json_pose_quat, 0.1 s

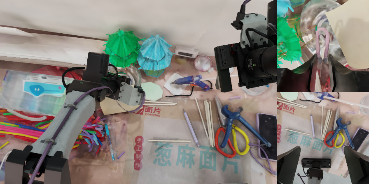R 283 -271 304, 46 2 -89, 1 -100 -2, 87. L 450 31 93, 38 -47 -80, -72 39 -57, 22. Camera 86 17 798, 40 -8 -91, -20 -98 0
{"right": {"position": [0.283, -0.271, 0.304], "rotation": [0.009, -0.972, -0.004, -0.234], "gripper": 0.087}, "left": {"position": [0.450, 0.031, 0.093], "rotation": [0.056, -0.457, 0.831, -0.312], "gripper": 0.022}}

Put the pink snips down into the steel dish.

{"left": {"position": [0.456, 0.031, 0.102], "rotation": [0.065, -0.454, 0.827, -0.323], "gripper": 0.016}}
